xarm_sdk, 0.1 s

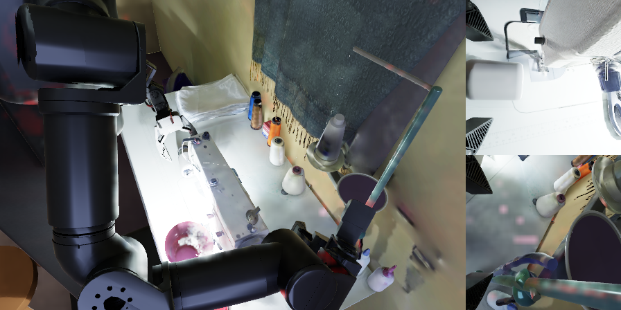R 368 -391 194, 42 53 -74, 60 -77 -21, 95. L 176 104 59, 15 -43 -89, -98 8 -21, 94. Camera 25 -638 910, 27 60 -75, 91 -41 0
right.set_servo_cartesian([368.1, -390.7, 193.8, -164.4, -40.1, 27.9])
right.set_gripper_position(781)
left.set_servo_cartesian([176.3, 103.8, 59.0, -166.9, -24.1, -100.1])
left.set_gripper_position(772)

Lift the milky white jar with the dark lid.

right.set_servo_cartesian([367.9, -390.7, 193.7, -164.3, -40.1, 27.9])
right.set_gripper_position(779)
left.set_servo_cartesian([182.8, 96.9, 45.9, -167.1, -24.1, -99.4])
left.set_gripper_position(774)
